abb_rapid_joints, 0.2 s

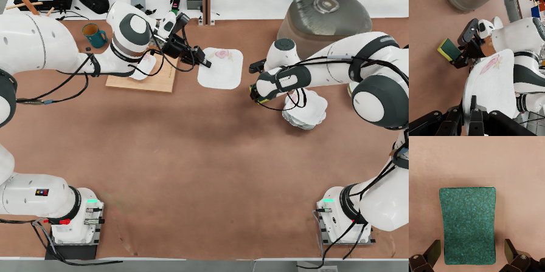R joints 33 28 -5 -124 6 150 0, 493 -264 16, -1 -1 -100, 40 -92 1, 89. L joints -2 19 -38 -112 -61 137 33, 473 6 293, -14 -82 -56, -36 -48 80, 10. Camera -92 7 1032, 36 1 -93, 0 -100 -1
T_ROB_R: MoveAbsJ [33.0,27.8,-5.0,-123.6,6.2,150.0,0.2], vmax, fine, tool0;
T_ROB_R: g_MoveTo 88.6;
T_ROB_L: MoveAbsJ [-2.0,18.7,-38.0,-111.8,-61.1,137.1,33.3], vmax, fine, tool0;
T_ROB_L: g_MoveTo 10.2;

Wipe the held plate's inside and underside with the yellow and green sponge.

T_ROB_R: MoveAbsJ [32.7,28.8,-4.7,-122.2,6.9,150.3,-0.3], vmax, fine, tool0;
T_ROB_R: g_MoveTo 84.2;
T_ROB_L: g_MoveTo 0.2;
